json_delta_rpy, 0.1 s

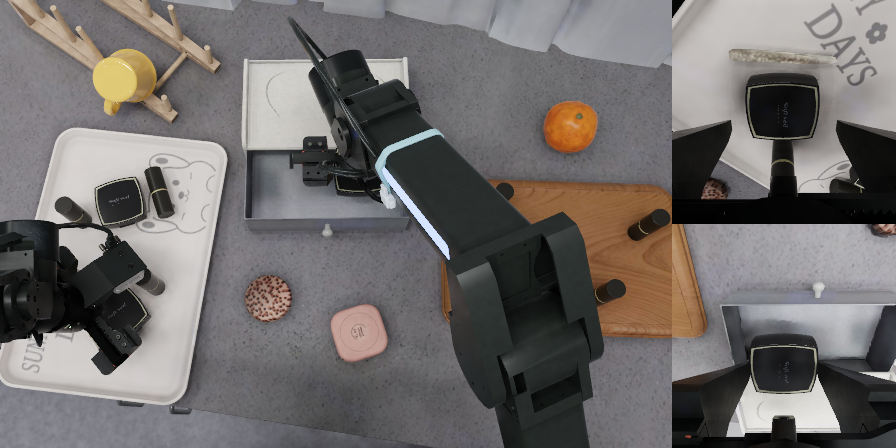R 465 -81 115, 19 0 -98, 1 100 0, 68. L 299 253 55, 13 -15 -98, 76 65 0, 90. Camera 159 -41 890, 29 -1 -96, -2 -100 0

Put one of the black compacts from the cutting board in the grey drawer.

{"right": {"position": {"x": -0.4, "y": -0.4, "z": -1.9}, "grip": 0.61}, "left": {"position": {"x": 0.6, "y": -0.1, "z": -0.2}}}
